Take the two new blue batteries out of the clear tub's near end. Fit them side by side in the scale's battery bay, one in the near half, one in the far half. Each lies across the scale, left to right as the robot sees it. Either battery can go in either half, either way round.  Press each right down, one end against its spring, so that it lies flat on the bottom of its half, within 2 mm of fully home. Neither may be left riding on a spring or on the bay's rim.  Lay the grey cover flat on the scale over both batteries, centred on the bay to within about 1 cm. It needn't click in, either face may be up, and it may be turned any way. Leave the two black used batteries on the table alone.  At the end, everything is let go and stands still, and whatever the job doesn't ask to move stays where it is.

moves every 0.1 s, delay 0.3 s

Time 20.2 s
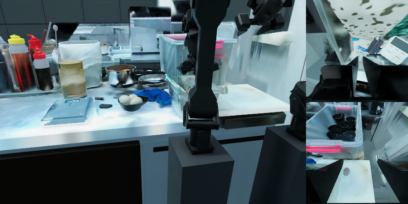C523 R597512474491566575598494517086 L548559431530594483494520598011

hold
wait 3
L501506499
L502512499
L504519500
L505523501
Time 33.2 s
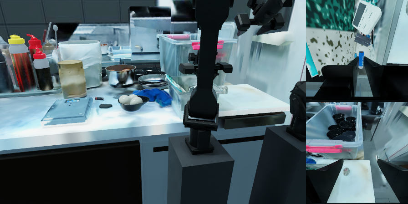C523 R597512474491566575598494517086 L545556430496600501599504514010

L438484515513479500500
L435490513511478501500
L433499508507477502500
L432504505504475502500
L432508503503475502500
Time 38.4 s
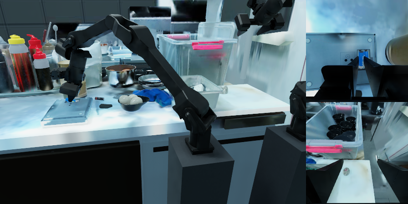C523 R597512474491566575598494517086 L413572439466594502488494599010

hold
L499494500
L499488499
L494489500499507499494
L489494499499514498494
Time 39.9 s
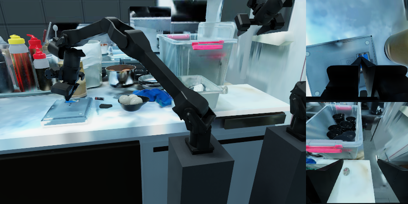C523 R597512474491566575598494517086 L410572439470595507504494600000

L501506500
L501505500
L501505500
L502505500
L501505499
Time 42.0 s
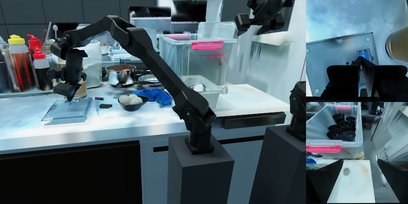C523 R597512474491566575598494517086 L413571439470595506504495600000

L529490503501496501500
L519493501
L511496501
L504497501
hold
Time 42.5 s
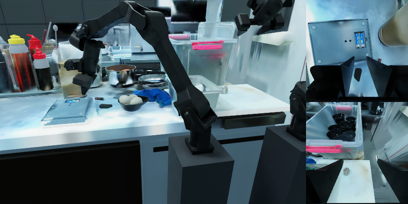C523 R597512474491566575598494517086 L429564441469595506498493600030

hold
hold
L504499503499501501540
L509498508498504501540
L521497518496510501531
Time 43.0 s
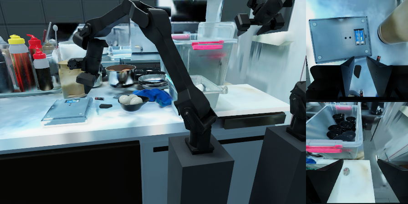C523 R597512474491566575598494517086 L430563441469595506498493600030

L530496525495515501509
L539498533494520501500
L543501536494522502500
L542507535496522502500
L540512533498521501500
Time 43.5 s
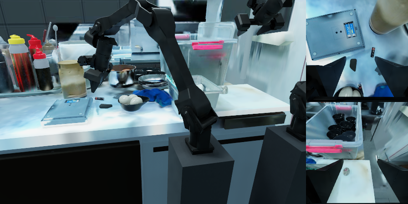C523 R597512474491566575598494517086 L440562450468595505513499599074

L531512525500517500500
L526510521500514499500
L517507514500509500500
L510504509500506500500
L505503504500503500500
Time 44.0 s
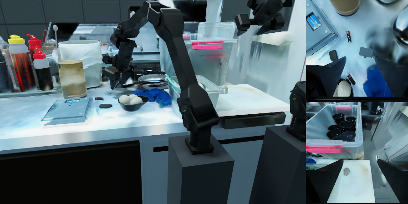C523 R597512474491566575598494517086 L458566466470595512546504589074

hold
hold
hold
hold
L497505503501502501500
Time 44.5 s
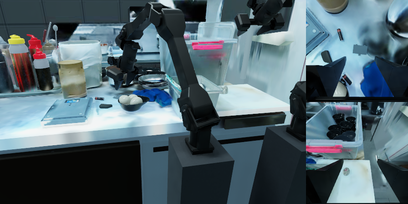C523 R597512474491566575598494517086 L462568469471595514552503585074

L494509504502504502500
L490516507504507504500
L487520510505510505500
L490520507503507504500
L496517504502504502500
L499512501
L500508500
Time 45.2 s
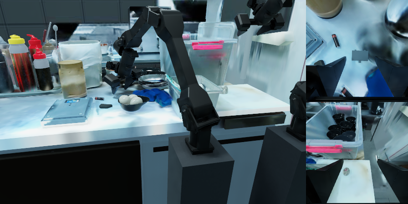C523 R597512474491566575598494517086 L458575472467592522561502579074

L500505500
L500505500
L500502500
hold
hold
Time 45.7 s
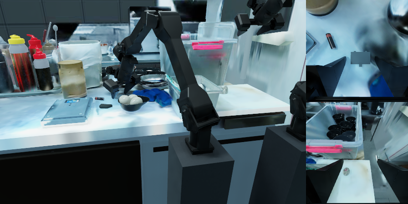C523 R597512474491566575598494517086 L457580472467591524563502578074

hold
L500501500499500500495
L500501500499500500495
L500500501500500500493
L501501501500500500493
L500500500500500500493
L500500500500500499493
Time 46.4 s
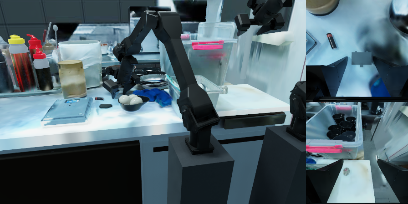C523 R597512474491566575598494517086 L457580472466591523562503578066

L500500500500500499493
L500500500500500500493
L500501500500500500493
L500500500500500500495
L500500499500500500493
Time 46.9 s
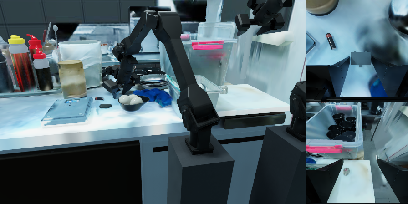C523 R597512474491566575598494517086 L457580472467591524562502578053

L500500500500500500506
hold
hold
hold
hold
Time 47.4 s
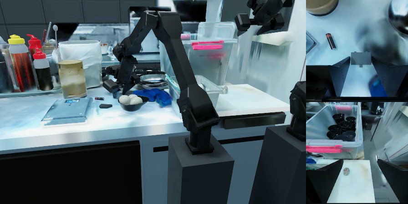C523 R597512474491566575598494517086 L457580472467591524562502578052

hold
L500494500
L500489500
L496475498500502500500
L492464495501504501500
L478466482500513501500
L465473470499521500500
L455478463499526500500
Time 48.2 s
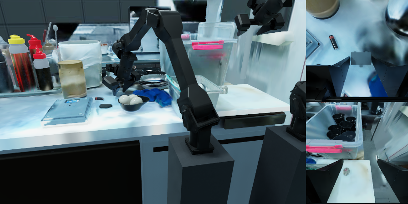C523 R597512474491566575598494517086 L457574471468592524564502577052

L453479462499527500500
L453488466500525501500
L454497469501522501500
L457506474501519501500
L459509476501517501500
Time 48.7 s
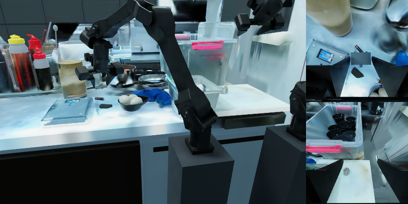C523 R597512474491566575598494517086 L438562455480592534588502548052

L467508482501513501500
L472506485501511501500
L482503491501507501500
L488501494501504501500
L495500498
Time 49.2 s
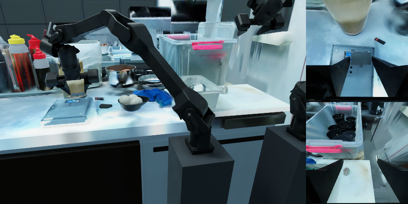C523 R597512474491566575598494517086 L420566442491591540598501521052

L497498500
hold
L499498500
hold
hold
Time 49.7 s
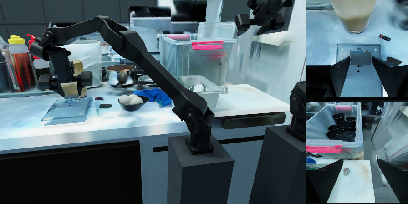C523 R597512474491566575598494517086 L416567440493591542599501516052

hold
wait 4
L498505502499501500500
L497510505498501500500
L497511505
L498510503
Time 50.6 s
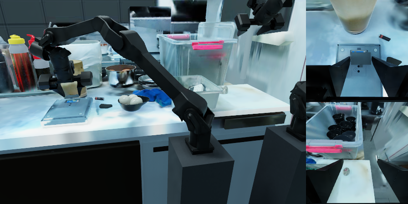C523 R597512474491566575598494517086 L416567440493591542599501516052

L498507501
L499507500
L501504500
L500502500
hold
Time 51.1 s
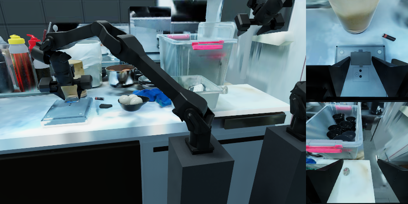C523 R597512474491566575598494517086 L414571442493591540599502514052

hold
L501500500499500500515
L501500500499500500515
L500500500499500500509
hold
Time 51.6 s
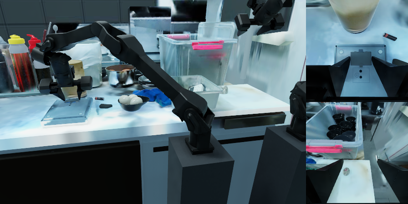C523 R597512474491566575598494517086 L415572442493591540599501514055

hold
hold
hold
hold
hold
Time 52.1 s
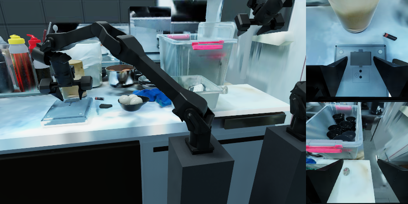C523 R597512474491566575598494517086 L415572442493592539599502514066

L500493500501500501500
L500487500
L506479495
L511473490
L516473486
L518475484
L514482488
L509489493
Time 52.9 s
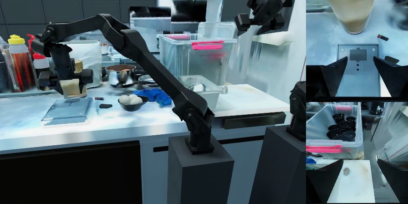C523 R597512474491566575598494517086 L417563439492591540599502515066

L503495497
L501498499
hold
hold
hold
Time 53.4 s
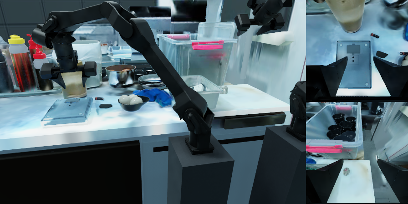C523 R597512474491566575598494517086 L422557435492591540599502515066

hold
hold
hold
hold
hold
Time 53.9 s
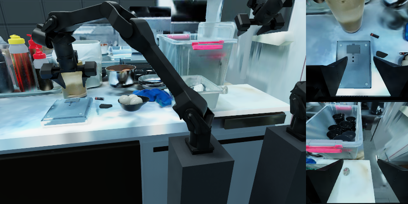C523 R597512474491566575598494517086 L422557435492591540599502515066

hold
hold
hold
hold
hold
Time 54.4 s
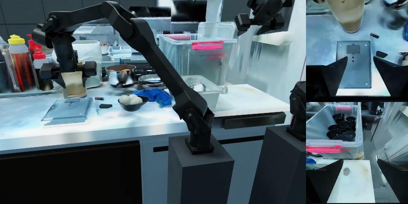C523 R597512474491566575598494517086 L422556435492591540599502515066

done
